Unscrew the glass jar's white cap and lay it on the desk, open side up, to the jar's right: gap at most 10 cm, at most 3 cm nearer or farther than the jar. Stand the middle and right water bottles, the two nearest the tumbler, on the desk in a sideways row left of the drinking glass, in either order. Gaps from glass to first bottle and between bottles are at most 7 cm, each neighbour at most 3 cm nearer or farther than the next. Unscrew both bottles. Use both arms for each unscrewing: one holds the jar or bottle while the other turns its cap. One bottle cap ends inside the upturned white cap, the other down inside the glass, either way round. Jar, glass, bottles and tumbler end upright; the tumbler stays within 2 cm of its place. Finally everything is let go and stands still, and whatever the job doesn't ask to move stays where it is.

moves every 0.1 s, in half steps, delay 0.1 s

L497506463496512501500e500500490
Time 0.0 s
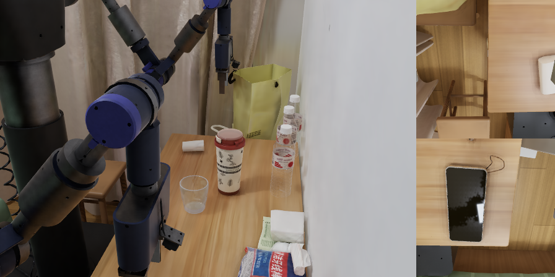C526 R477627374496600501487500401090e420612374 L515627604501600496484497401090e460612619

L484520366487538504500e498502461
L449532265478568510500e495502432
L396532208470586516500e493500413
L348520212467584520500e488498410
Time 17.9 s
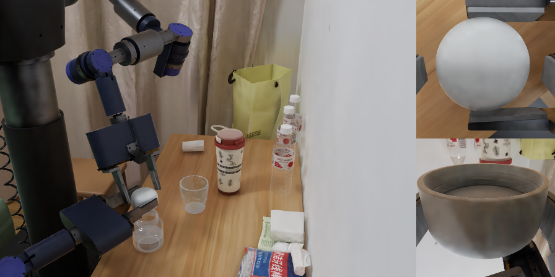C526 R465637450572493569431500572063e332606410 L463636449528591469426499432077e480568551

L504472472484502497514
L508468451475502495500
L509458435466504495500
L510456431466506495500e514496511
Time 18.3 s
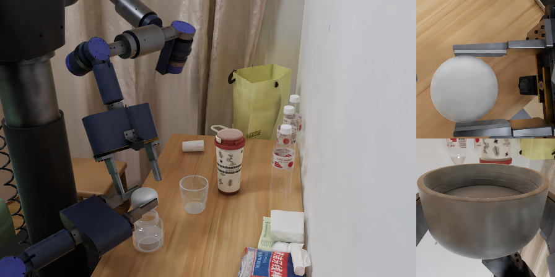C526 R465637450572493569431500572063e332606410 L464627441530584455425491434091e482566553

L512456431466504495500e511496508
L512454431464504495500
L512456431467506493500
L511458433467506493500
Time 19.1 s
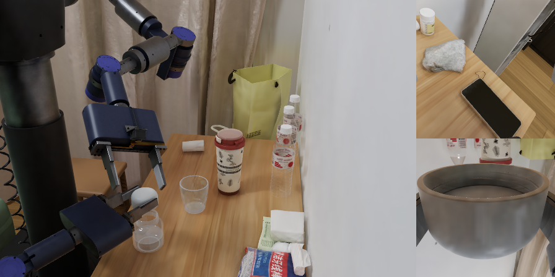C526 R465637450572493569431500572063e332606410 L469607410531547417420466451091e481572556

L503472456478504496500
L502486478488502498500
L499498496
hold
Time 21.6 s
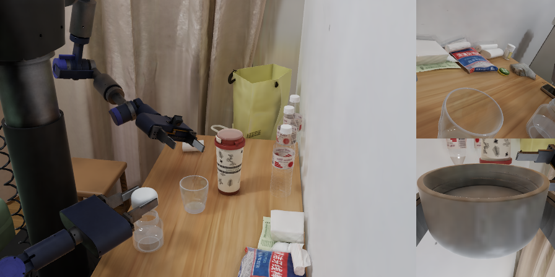C526 R465637450572493569431500572063e332606410 L488634505556506418424466445091e383613630

L479546677531484478500e407432565
L475532652526488483500e424436552
L476520622523492486500e443446540
L479512585518496489500e460458529
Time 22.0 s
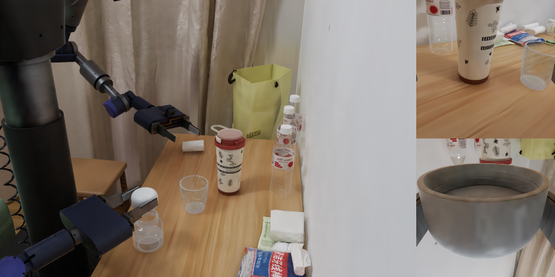C526 R465637450572493569431500572063e332606410 L485642541567512426427491432091e364600643

L489506547509498494500e479476514
L494504517e493492505
hold
hold
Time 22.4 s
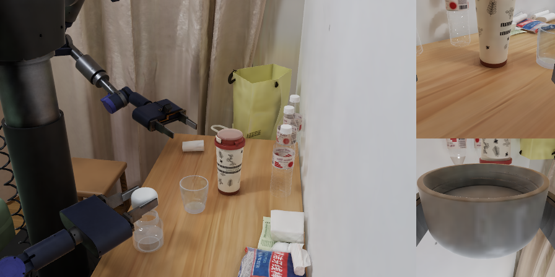C526 R465637450572493569431500572063e331606409 L483644550568515429428499431091e359594646

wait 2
R499478465493500507490
R496456428485500515490
R493452415480500518490
R492452419478500518490
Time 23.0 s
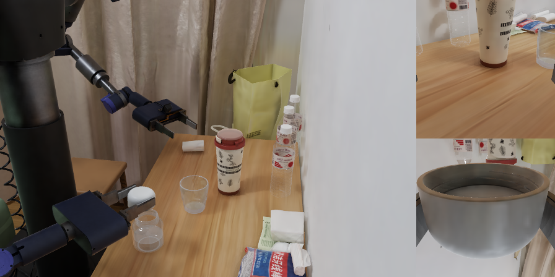C526 R465631441572503569431499572063e327604402 L483644550568515429428499431091e359594647

R495474454454496476490
R498496489431488439490
R500500500431488435490
R500500500432488433490
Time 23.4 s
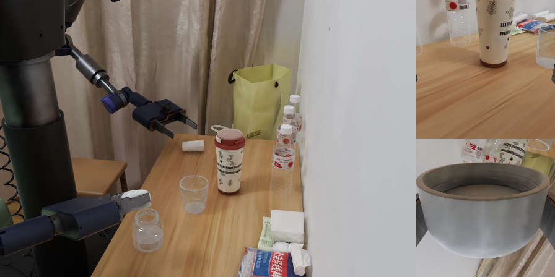C526 R464626433572513569434544561063e323601393 L483644550568515429428499431091e359594647

R500500500432486433490
R500500500430486433490
R500500500430488433490
R500500500432488433490e505504527
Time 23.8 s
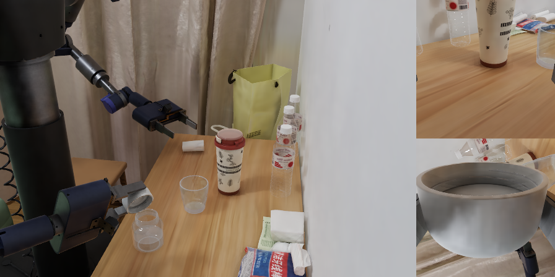C526 R464626433571512569470594515063e324602397 L483644550568515429428499431091e359594647

R500500500432488433490
R502500500432488433490
R502500500432488433490
R500500500430488433490
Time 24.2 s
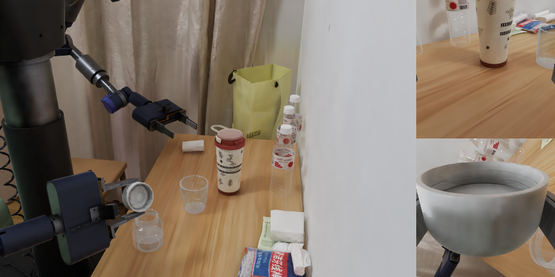C526 R464626432571512569523589460063e325602401 L483644550568515429428499431091e359594647

R500500500430488433490
R500500500432486433490
R500500500431486435490
R500500500430488433490
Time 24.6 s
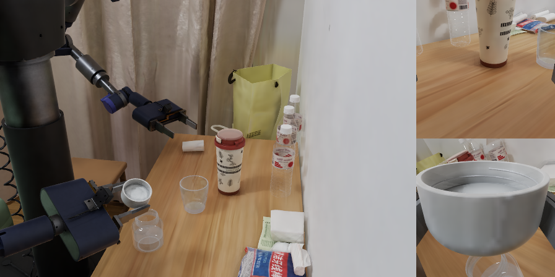C526 R464627432571512569563532429063e326603403 L483644550568515429428499431091e359594647

R501512496462494464490
R500522492494500499490
R500526490
R500526492497500504490
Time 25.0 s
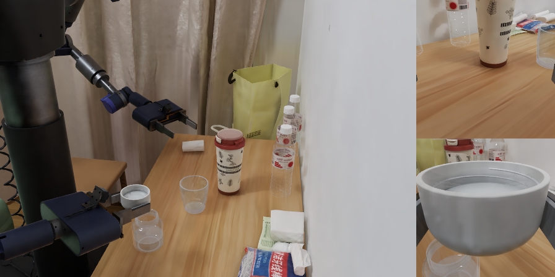C526 R464630431571514569570500428063e326603404 L483644550568515429428499431091e359594647

R500526492
R500526492498500502490
R500526492497500504490
R500524492
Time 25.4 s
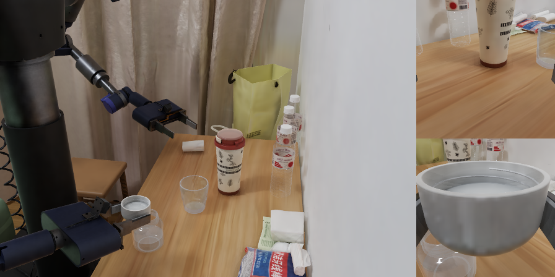C526 R464635430571516569570500428063e327604403 L483644550568515429428499431091e359594647

R500526490496500501490
R500526492495500503490
R500526492
R500526492498500502490
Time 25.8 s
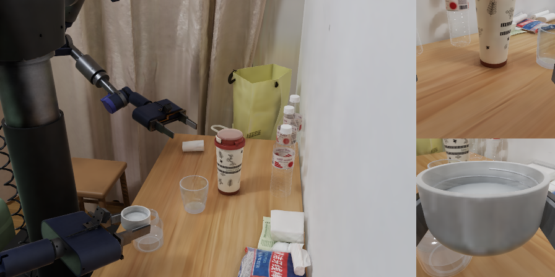C526 R464641428570519568570500428063e328604402 L483644550568515429428499431091e359594647

R500526492497500504490
R500524492
R500524492498500502490
R500526490497500504490
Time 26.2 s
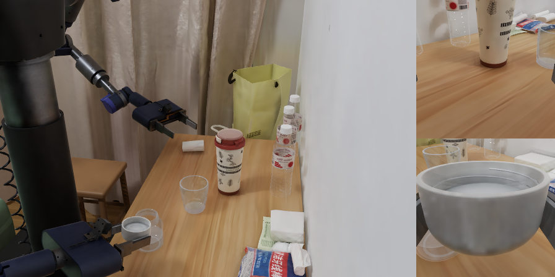C526 R464646426570522568570500428063e329605401 L483644550568515429428499431091e359594647

R500526490
R500526492497500504490
R500526492
R500526490498500502490
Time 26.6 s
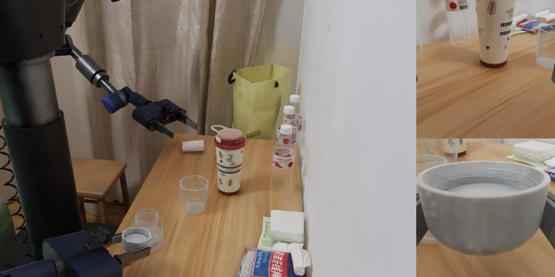C526 R463652424569525568570500428063e331606399 L483644550568515429428499431091e359594647

R502524492495500503490
R501524496
R500526498
R500528500
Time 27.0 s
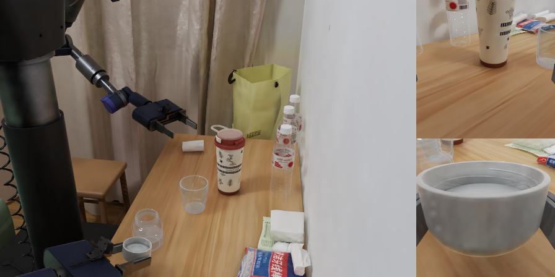C526 R464658422569527567570499428063e332607398 L483644550568515429428499431091e359594647

R500526500
R500520500
R502518500
R500512500
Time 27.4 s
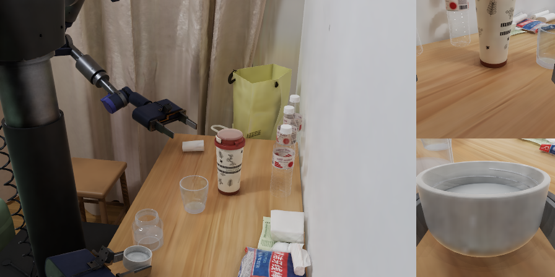C526 R463663422569528567570499428063e334608399 L483644550568515429428499431091e359594647

R500506500
R500504500500500500522
R500502500500500500522
R500500500500500498509
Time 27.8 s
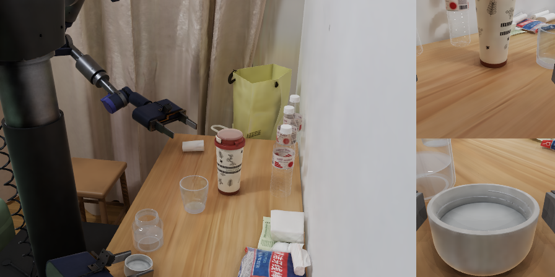C526 R463665422569528567570499428079e335608399 L483644550568515429428499431091e359594647

hold
hold
hold
R486472487
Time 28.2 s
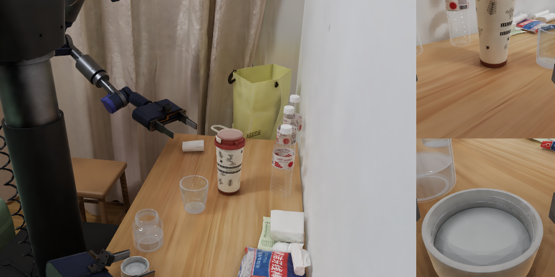C526 R463665422569527567570499428084e334608399 L483644550568515429428499431091e359594647

R471444472
R498454489498502508500
R529472510497502516500
R556462526493502525500
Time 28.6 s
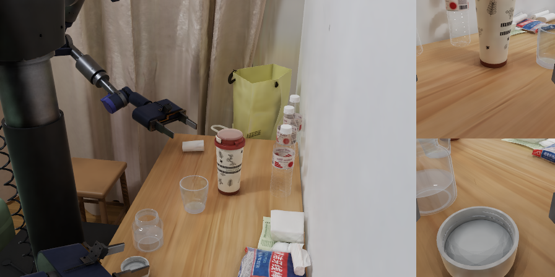C526 R462656420569530566569503427084e331606396 L483644550568515429428499431091e359594647

R575450531491504533500
R581444533490504531500
R582444531488504530500
R582444531488504530500
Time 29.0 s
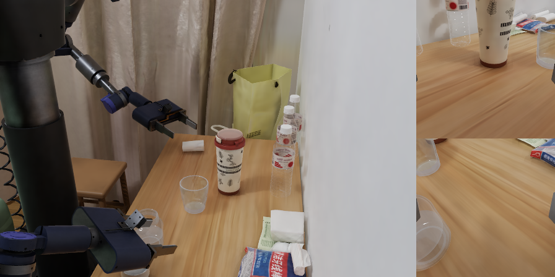C526 R478646426561550561563517424084e345612388 L483644550568515429428499431091e359594647

R583444533490504531500
R585442533490504531500
R587440534490504531500
R572448529493502525500
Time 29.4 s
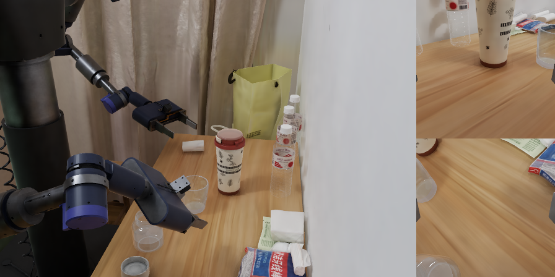C526 R495634434547569555553528420084e379621387 L483644550568515429428499431091e359594647

R559456522494502517500
R530478512498500510500
R509492504
hold
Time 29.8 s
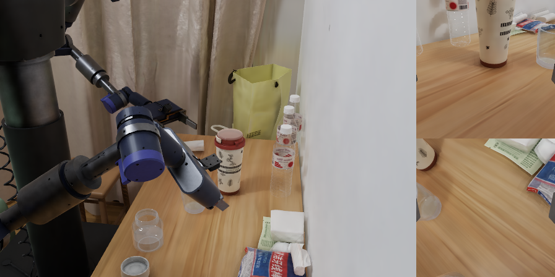C526 R504627438540575552549531419084e404620389 L483644550568515429428499431091e359594647

hold
hold
R506500509500502500500e507500506
R525504538498506502500e523496517
R547506573497510504500e546492534
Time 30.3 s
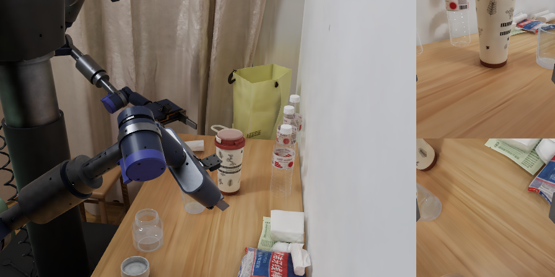C526 R505628440540576552548531418084e405619391 L483644550568515429428499431091e359594647

R565502603495514503500e566486548
R577496624490516498500e580478557
R583484635486516491500e588470561
R586470638485518485500e591460563
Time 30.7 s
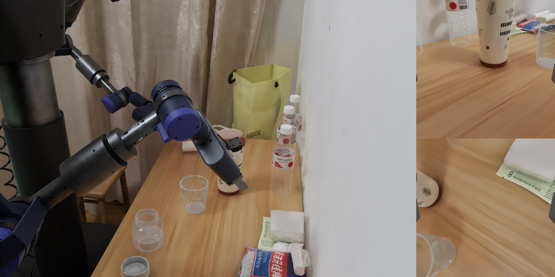C526 R520628463545579542537527411084e419615401 L483644550568515429428499431091e359594647

R585456633483518474500e587454562
R581442622482514468500e580450559
R573434604487512465500e571450553
R560434586489510465500e557454542
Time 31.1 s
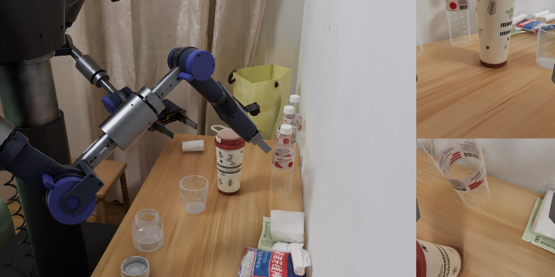C526 R537619490564572526528510404084e436606413 L483644550568515429428499431091e359594647

R544444564491506472500e542462533
R527460538495502483500e525476519
R510484512497500493500e511490508
R504496501
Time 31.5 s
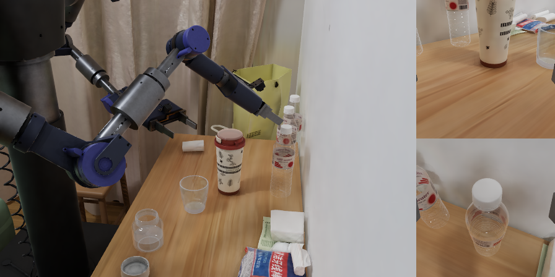C526 R545609502577561520525501403084e444599419 L483644550568515429428499431091e359594647

hold
hold
hold
R506510501500500500492
R514520501500500500492
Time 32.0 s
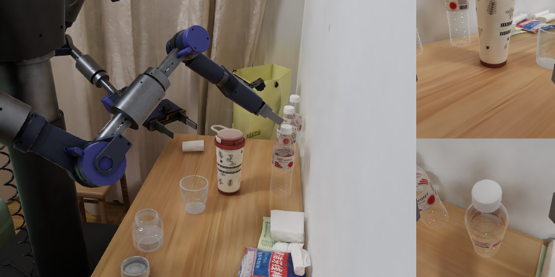C526 R545609502577561520525501403081e444599419 L483644550568515429428499431091e359594647

R516522501500500500484
R516522503500500500484
R510514500500500500485
R512512502500500500488
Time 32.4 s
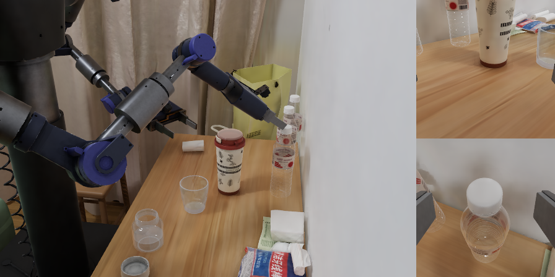C526 R549614502577561520525500403060e445599419 L483644550568515429428499431091e359594647

R519516506
R522516504
R522516504
R511510504
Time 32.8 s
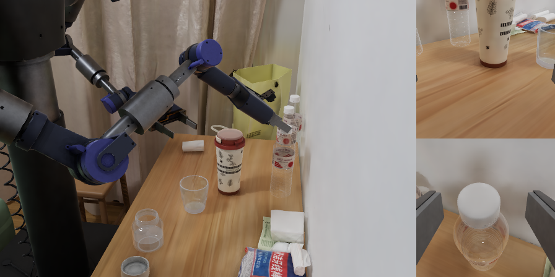C526 R553617502577561520524500403053e445598420 L483644550568515429428499431091e359594647

R509506504
R514510503e511492498
R510508502
R506504501
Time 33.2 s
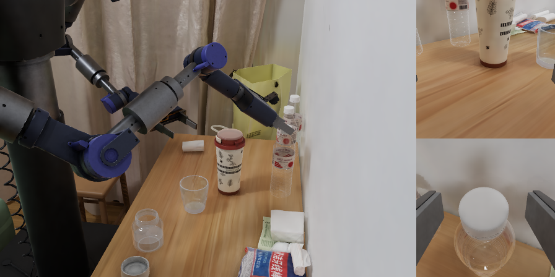C526 R555619504577561520525500403053e447597420 L483644550568515429428499431091e359594647

R504502501500500500492
R502500500500500500492
R500500500500500500484
R500500500500500500484
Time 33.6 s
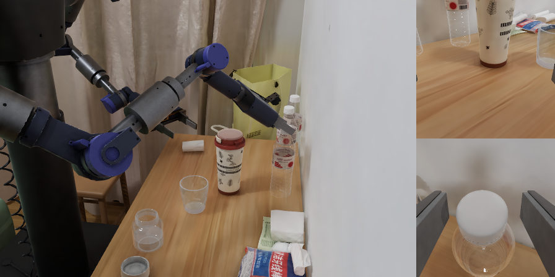C526 R556619504577561520525500403041e447597420 L483644550568515429428499431091e359594647

R500500500500500500484
R500500500500500500484
R500500500500500500484
R500500502500500500492
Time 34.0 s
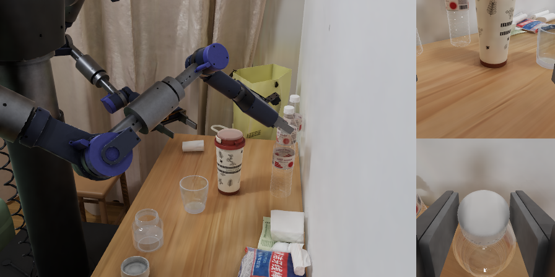C526 R556619504577561520525500403032e447597420 L483644550568515429428499431091e359594647

R500500500500500500492
R500490500500500500492
R500480500
R493474517
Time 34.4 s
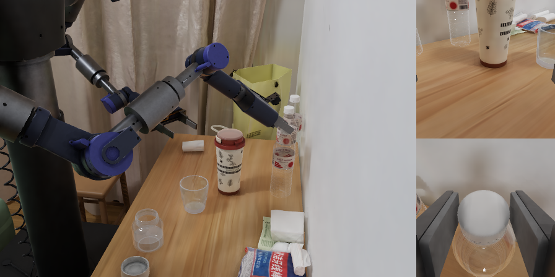C526 R556619504577561519525500403032e447596421 L483644550568515429428499431091e359594647

R485472534500496500490
R476458560502494500490
R469448575500494500490
R465442583500492500490
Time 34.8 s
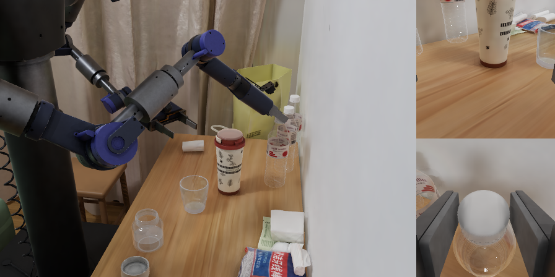C526 R552612512576562521527500404032e449593426 L483644550568515429428499431091e359594647

R465442583500492500490
R465442583500492498490
R465442583500492498490
R472452568500494500490
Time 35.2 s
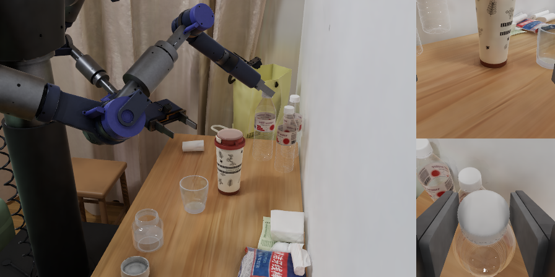C526 R544601530574562526533500406032e450586438 L483644550568515429428499431091e359594647

R477460554502494500490
R488478528
R496494507
hold
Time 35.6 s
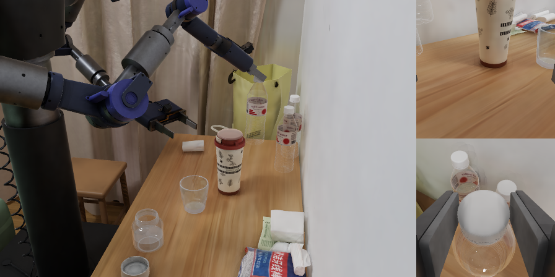C526 R540594539573562529536501407032e449582444 L483644550568515429428499431091e359594647

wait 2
R475516503498502500490e489512502
R411558505494508501490e458542504
R341590509494512501490e425570505
R300590509498512500490e405580503
